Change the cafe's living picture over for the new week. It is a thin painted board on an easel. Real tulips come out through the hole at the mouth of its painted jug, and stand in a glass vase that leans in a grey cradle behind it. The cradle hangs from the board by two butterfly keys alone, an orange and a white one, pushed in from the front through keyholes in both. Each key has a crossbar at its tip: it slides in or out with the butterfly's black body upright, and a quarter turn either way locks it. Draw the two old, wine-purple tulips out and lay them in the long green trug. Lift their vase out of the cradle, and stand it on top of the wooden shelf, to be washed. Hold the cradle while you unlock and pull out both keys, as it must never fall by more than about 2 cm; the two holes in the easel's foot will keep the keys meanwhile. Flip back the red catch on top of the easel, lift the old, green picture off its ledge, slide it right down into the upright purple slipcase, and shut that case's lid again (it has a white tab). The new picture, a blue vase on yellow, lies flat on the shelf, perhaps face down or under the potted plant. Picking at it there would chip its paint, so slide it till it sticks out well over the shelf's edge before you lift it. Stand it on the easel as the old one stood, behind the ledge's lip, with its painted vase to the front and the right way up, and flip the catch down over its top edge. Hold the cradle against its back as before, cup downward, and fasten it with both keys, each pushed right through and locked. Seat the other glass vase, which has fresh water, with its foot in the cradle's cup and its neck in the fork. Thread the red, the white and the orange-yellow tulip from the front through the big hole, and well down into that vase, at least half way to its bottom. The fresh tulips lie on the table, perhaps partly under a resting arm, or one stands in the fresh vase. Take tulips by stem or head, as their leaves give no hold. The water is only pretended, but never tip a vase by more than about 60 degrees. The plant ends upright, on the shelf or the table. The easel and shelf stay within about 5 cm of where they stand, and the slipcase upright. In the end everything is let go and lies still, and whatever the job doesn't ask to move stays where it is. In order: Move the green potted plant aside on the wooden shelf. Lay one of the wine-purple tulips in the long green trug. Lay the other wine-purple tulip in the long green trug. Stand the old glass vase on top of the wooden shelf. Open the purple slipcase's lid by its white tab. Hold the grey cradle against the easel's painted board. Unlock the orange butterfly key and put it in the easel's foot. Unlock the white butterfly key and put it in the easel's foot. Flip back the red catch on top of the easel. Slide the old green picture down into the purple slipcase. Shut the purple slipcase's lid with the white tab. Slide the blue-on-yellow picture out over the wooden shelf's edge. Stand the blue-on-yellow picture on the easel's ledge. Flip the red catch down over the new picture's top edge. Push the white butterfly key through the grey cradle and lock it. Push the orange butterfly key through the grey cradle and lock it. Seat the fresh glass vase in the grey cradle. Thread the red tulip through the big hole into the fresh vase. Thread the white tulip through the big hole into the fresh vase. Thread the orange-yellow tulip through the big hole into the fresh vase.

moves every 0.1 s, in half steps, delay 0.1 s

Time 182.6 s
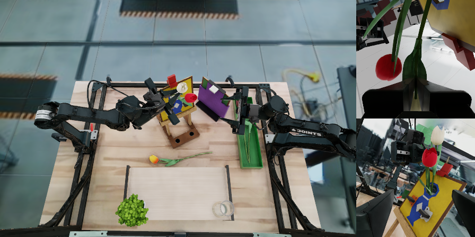C565 R542683345402479501510458590069 L505661354583481552444472578005

L472506495499498502513
L453512473
L444520463
L441520464499502502500
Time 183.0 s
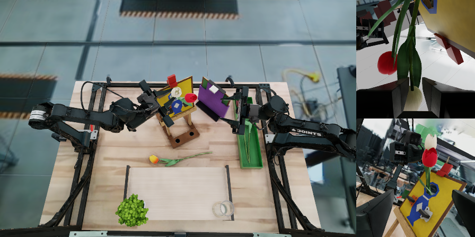C565 R542683345402479501510458590069 L499662351583482553444473578019

L461538467499510512507
L479556468496518524507
L493588463487528536505
L493612455478536544500
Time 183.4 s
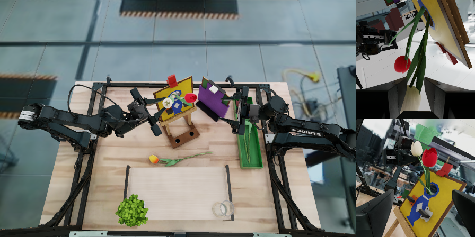C565 R542683345402479501510458590069 L491671345588492546454469583025

L490626450467538547500
L486630449460536550500
L480630449453530552500
L474630448451526555500
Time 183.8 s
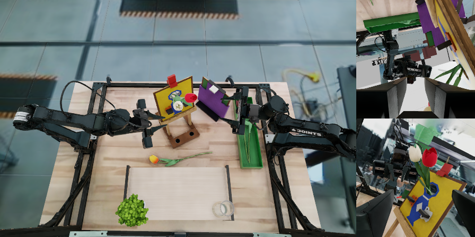C565 R542683345402479501510458590069 L488696335593531521484482597026

L471616451453520554500
L472600458458516551500
L475584461461512546500
L477576463466510545500
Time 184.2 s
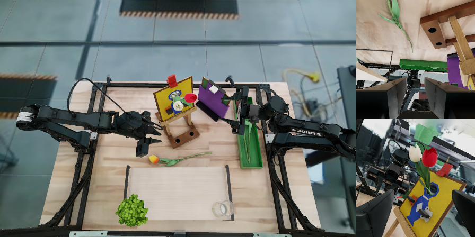C565 R542683345402479501510458590069 L482718326576565495497511599026

L478574465467510547500
L480574466469512548500
L487576470473514547500
L493578471475516547500
